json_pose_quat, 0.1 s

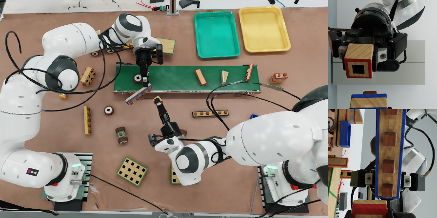R 268 64 237, 92 39 -4, 3 3 100, 31. L 337 118 253, -99 -11 0, 0 -2 100, 31. Camera -22 4 1024, 31 4 -95, 1 -100 -4
{"right": {"position": [0.268, 0.064, 0.237], "rotation": [0.387, 0.393, 0.603, 0.577], "gripper": 0.031}, "left": {"position": [0.337, 0.118, 0.253], "rotation": [0.523, 0.532, -0.468, -0.475], "gripper": 0.031}}

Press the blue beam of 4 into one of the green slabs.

{"right": {"position": [0.264, 0.063, 0.242], "rotation": [0.389, 0.390, 0.598, 0.582], "gripper": 0.000}, "left": {"position": [0.343, 0.122, 0.251], "rotation": [0.521, 0.532, -0.472, -0.472], "gripper": 0.000}}
